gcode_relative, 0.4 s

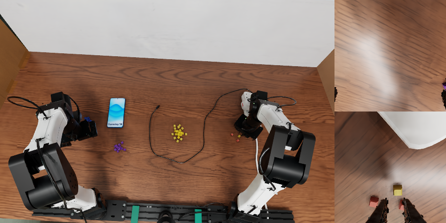R 336 -319 33, 2 -1 -100, -64 -77 0, 12. L 250 355 87, -1 -1 -100, 39 -92 0, 95. Camera -13 16 884, 46 0 -89, 5 -100 2

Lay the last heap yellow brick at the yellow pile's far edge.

T1 G91 G1 X0.9 Y-0.9 Z-10.2 A-0.2 B0.4 C-0.2 S13.0
T2 G91 G1 X0.0 Y0.0 Z0.0 A0.0 B0.0 C0.0 S94.7
